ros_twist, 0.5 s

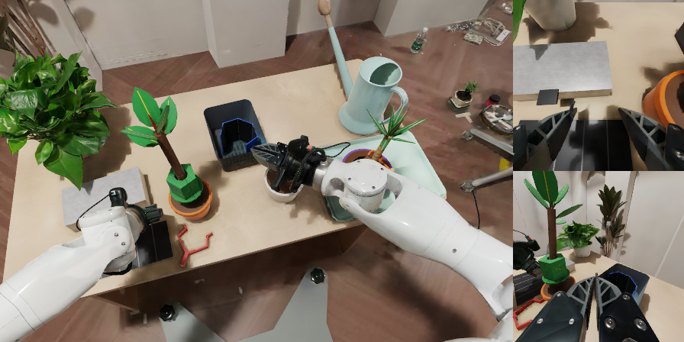R 494 -85 201, 65 73 -23, 75 -67 0, 0. L 457 236 58, 53 5 -85, 10 -100 1, 64. Camera 104 0 817, 48 -10 -87, -20 -98 0

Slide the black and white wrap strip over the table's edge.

right_twist: {linear: {x: 0.000, y: 0.000, z: 0.000}, angular: {x: 0.00, y: 0.00, z: 0.00}}
right_gripper: {position: 0.000}
left_twist: {linear: {x: -0.016, y: -0.018, z: -0.014}, angular: {x: 0.00, y: 0.14, z: 0.02}}
left_gripper: {position: 0.066}
